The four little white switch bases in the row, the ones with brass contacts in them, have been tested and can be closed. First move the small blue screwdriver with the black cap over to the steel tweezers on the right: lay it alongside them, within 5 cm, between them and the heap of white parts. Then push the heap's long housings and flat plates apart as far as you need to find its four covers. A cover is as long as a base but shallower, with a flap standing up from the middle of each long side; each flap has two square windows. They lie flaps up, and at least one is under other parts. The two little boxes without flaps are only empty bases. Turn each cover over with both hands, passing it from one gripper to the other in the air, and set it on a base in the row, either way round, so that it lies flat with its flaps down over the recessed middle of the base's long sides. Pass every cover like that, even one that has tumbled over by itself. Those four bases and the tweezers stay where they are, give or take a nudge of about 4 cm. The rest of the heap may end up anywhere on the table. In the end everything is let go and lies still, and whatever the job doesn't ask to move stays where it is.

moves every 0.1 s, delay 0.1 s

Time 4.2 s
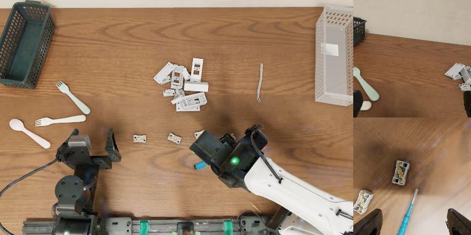C571 R539705296520590539566517427059 L446684306502514599599487500092

R469509496483514516500
R476504499489510512500
R478503499490509511500
R479503500490508510500
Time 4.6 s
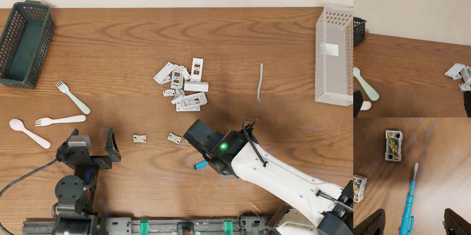C571 R532709293512597521555511417055 L446684306502514599599487500092

R479503501490508509500
R484501501493506507500
R485499502494505506492
R486499503495505506492
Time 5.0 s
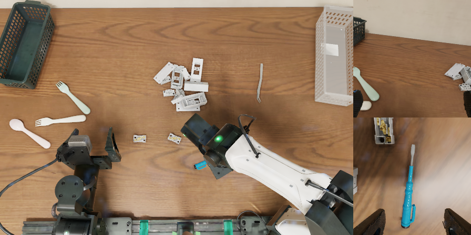C571 R529711292507599511549506413055 L446684306502514599599487500092

R485500504495505506500
R486500504495505506500
R485500505495505506500
R485499505495505505500
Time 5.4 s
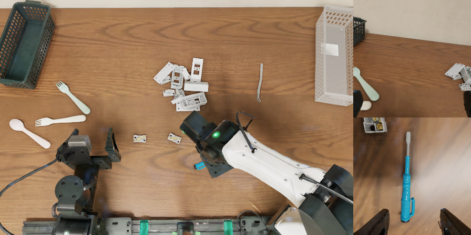C571 R526713290503600503545501411047 L446684306502514599599487500092

R488498506497503504500
R491496506499502503500
R493496507
R494496507
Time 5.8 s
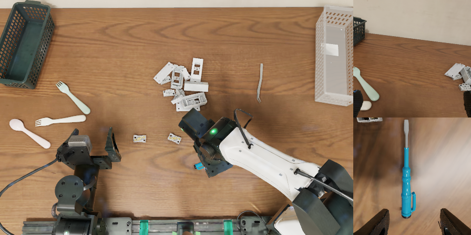C571 R524713290500600498542498409047 L446684306502514599599487500092

R494495508
R495495508
R496497506
R498499503
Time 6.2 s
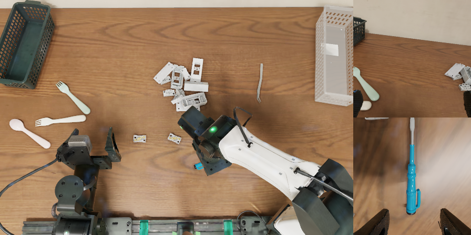C571 R523713291499600499542499409047 L446684306502514599599487500092

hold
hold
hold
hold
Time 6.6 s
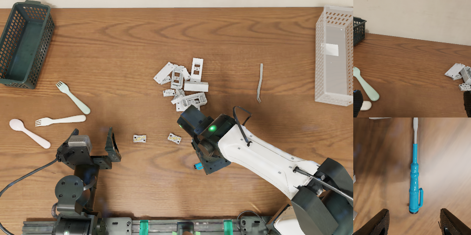C571 R523712292499600499542500409047 L446684306502514599599487500092

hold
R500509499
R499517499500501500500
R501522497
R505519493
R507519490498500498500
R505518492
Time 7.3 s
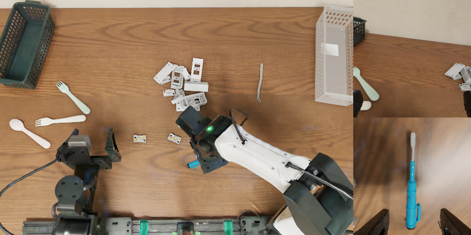C571 R521716293498600500540501409047 L446684306502514599599487500092

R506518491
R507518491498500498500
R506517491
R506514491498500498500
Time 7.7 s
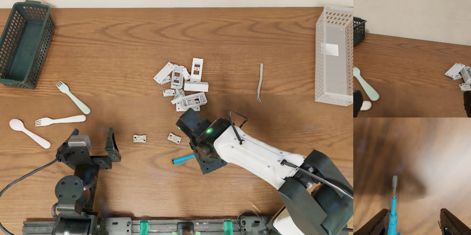C571 R521720293497600501540502408047 L446684306502514599599487500092

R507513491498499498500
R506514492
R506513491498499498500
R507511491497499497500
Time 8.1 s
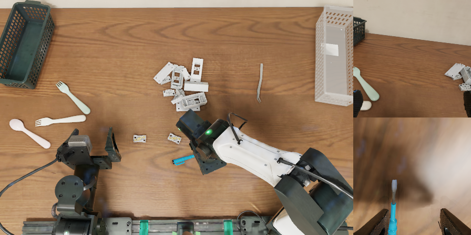C571 R521722293497600501540502408047 L446684306502514599599487500092

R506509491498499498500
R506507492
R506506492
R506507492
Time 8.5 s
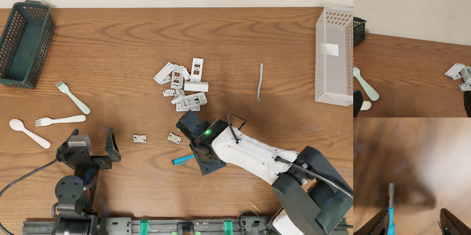C571 R522723293498600500540501408047 L446684306502514599599487500092

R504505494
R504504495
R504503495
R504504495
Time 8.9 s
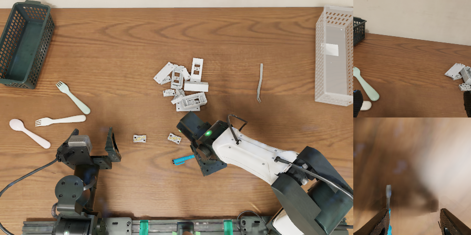C571 R522723292498600500540501408047 L446684306502514599599487500092

R503489496499494499494
R502474496499488499494
R499474498499480499500
R486475510504475505500
R484481511505472506500
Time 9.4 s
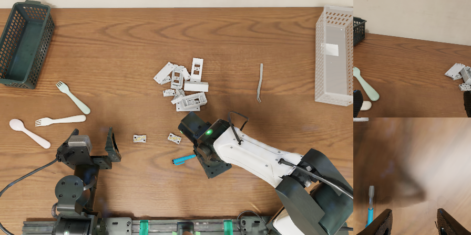C571 R525720290503600495548495412042 L446684306502514599599487500092

R487485507503470504500
R486485507503469504500
R486485508503469504500
R486487507503468504500
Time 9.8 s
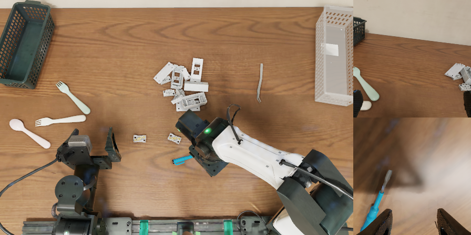C571 R523719291502600496569496428042 L446684306502514599599487500092

R487488506503468503500
R487489506502468503500
R487489507502469503500
R488490507502469503500
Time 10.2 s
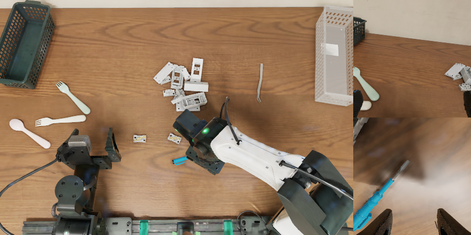C571 R521718291501600497585497447042 L446684306502514599599487500092

R488491506502469502500
R488492505501468502500
R488492505501468502500
R488492505501468502500
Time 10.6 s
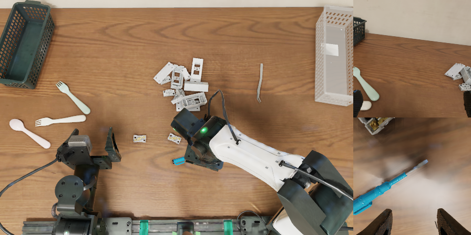C571 R520717292500600497597499475042 L446684306502514599599487500092

R488492505501468502500
R487492505501468502500
R487493505501468502500
R487493504501468502500
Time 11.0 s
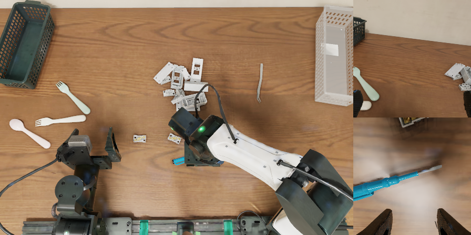C571 R518716293501600497600499503042 L446684306502514599599487500092

R488492504501469502500
R488492505501469502500
R487492505501469502500
R487492505501468502500
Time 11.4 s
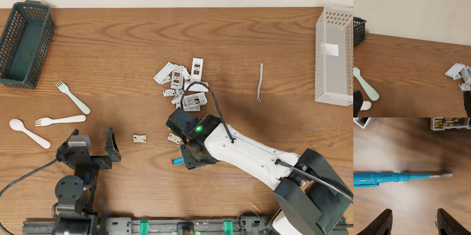C571 R517716293501600497595500530042 L446684306502514599599487500092

R487492504501468502500
R487492505501468502500
R487492505501468502500
R488493505501468502500
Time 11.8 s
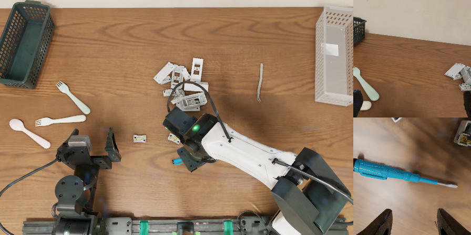C571 R515715293502600497583500555042 L446684306502514599599487500092

R488493504501468502500
R488492504501469502500
R487492504501469502500
R487492505502469502500
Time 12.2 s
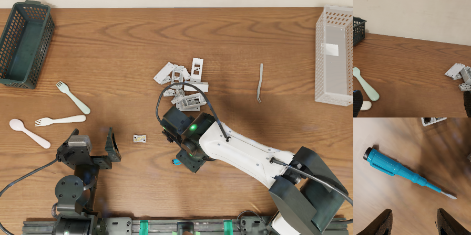C571 R514715293502600497567501574042 L446684306502514599599487500092

R487493505501468502500
R488493505501468502500
R488492505501468502500
R488492504501468502504
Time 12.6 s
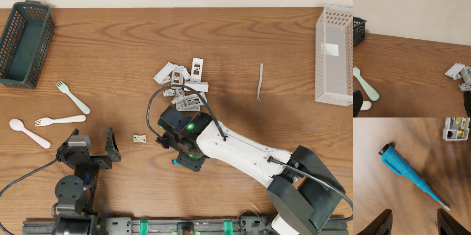C571 R512714294502600497542502591042 L446684306502514599599487500092

R487492504501468502500
R487493504501468502500
R488493504501468502500
R488492504502469501500
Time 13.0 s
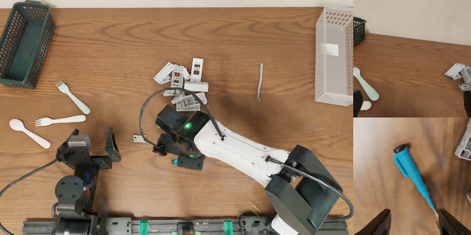C571 R510714294502600498515502599044 L446684306502514599599487500092

R488492504502469501500
R488492505502469502500
R489493505501468502500
R490493505501476501500
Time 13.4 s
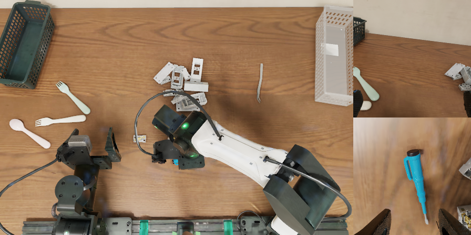C571 R508713294502600498487502599044 L446684306502514599599487500092

R491494504501484501500
R492494504501491501500
R493494503502494501500
R493494504502495501500
